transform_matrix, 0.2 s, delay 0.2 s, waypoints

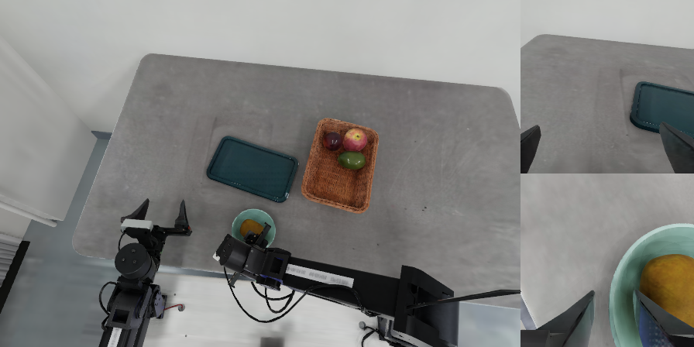R 163 90 49, 36 32 -88, 86 -48 18, 29. L 240 299 126, 97 1 -22, 3 -100 9, 91. Camera 33 45 839, 41 2 -91, 9 -100 2
right matrix: 0.361 0.862 0.357 0.163 0.819 -0.476 0.319 0.090 0.445 0.177 -0.878 0.049; gripper: 0.029
left matrix: 0.223 0.027 0.974 0.240 0.096 -0.995 0.006 0.299 0.970 0.092 -0.225 0.126; gripper: 0.091

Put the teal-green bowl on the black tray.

right matrix: 0.357 0.859 0.366 0.164 0.812 -0.479 0.334 0.092 0.462 0.178 -0.869 0.050; gripper: 0.000
